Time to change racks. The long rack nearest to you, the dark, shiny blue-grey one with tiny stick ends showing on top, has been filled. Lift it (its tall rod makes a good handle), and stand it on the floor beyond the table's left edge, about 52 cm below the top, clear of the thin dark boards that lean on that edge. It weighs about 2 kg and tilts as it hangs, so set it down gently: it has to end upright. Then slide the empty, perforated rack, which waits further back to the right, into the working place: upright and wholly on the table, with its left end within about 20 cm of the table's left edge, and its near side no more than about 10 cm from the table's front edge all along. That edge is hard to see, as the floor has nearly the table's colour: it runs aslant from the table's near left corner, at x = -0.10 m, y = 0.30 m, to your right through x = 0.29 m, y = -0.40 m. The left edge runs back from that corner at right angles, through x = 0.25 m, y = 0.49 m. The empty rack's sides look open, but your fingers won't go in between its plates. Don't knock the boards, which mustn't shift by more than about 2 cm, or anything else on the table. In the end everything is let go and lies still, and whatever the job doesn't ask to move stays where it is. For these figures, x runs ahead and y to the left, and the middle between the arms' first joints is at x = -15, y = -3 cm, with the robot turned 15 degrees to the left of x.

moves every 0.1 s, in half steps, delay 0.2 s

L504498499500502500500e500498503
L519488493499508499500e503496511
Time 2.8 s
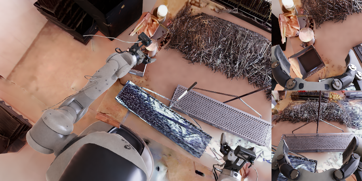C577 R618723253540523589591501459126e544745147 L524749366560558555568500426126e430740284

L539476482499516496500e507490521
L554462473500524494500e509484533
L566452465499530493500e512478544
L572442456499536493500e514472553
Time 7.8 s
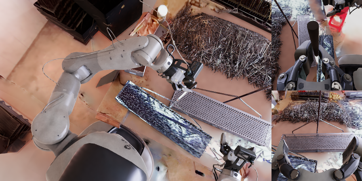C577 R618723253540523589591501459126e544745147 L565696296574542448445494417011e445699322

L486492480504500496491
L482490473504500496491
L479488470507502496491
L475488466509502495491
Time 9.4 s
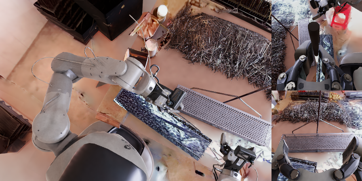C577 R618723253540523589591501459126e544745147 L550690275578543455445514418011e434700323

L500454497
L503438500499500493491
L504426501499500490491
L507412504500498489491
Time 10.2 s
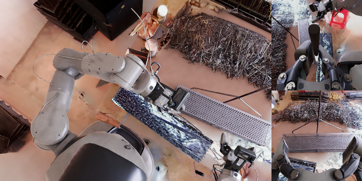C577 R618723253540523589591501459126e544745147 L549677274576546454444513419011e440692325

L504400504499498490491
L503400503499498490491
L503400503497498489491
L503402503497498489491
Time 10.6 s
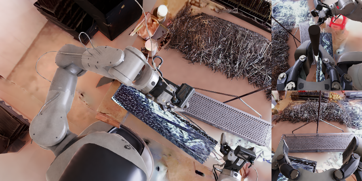C577 R618723253540523589591501459126e544745147 L549664274576546455444514419011e445685326

L500404503499498490491
L500412503499498490491e506448503
L500420503497498489491e499452501
L501440504497498491491
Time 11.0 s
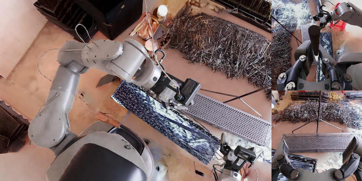C577 R618723253540523589591501459126e544745147 L549654274577546455444514418011e448679326

L501452501497500491491
L500462500497500491491
L500466500497500491491
L499468501497498491491
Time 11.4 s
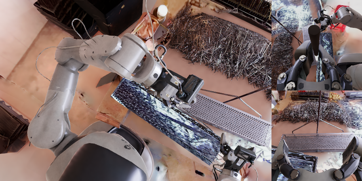C577 R618723253540523589591501459126e544745147 L549648274577545455444515418011e448673326

L499468501497498491491
L500468500497500491491
L500468500497500491491
L500472500499500493491e493488501
L499482499
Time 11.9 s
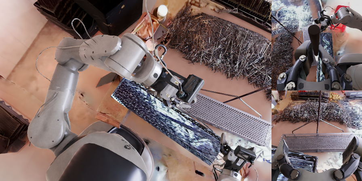C577 R618723253540523589591501459126e544745147 L549647274578544455444515418011e448673326

L499494501
hold
hold
hold
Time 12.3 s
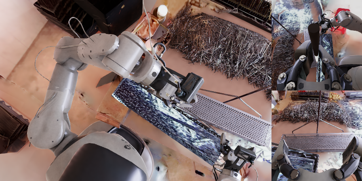C577 R618723253540523589591501459126e544745147 L549644274579542455445516418011e448672327

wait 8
L500500503
L497500506
L494500511500498500491
L490500515500496500491
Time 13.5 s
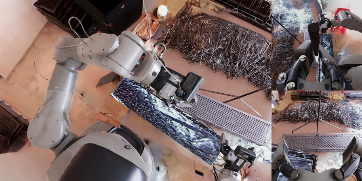C577 R618723253540523589591501459126e544745147 L549644275579542455445516418011e447672327

L485500522
L481500526499496501491e465496506
L477502533499494501491e457496505
L475502538500492500491
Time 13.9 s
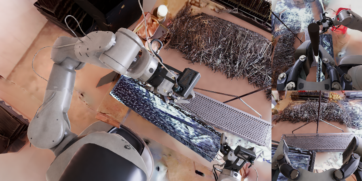C577 R618723253540523589591501459126e544745147 L547644278580542456446516417011e444672327

L471502539500494500491
L469500543500494500491
L468502545500492500491
L468502545500492500491
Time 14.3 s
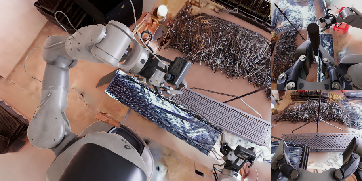C577 R618723253540523589591501459126e544745147 L542644286581542460450515415011e436672328

L464502543500492500491e448496498
L464502543500492500491e446494496
L465502542500492500491
L467502540500492500491
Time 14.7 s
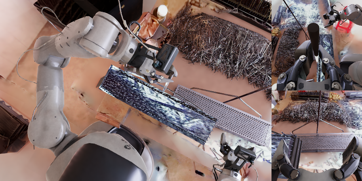C577 R618723253540523589591501459126e544745147 L534644296584541465456515412011e426672328

L462500539499492501491
L461502537499492501491
L461502537501490501491
L461502540501490501491
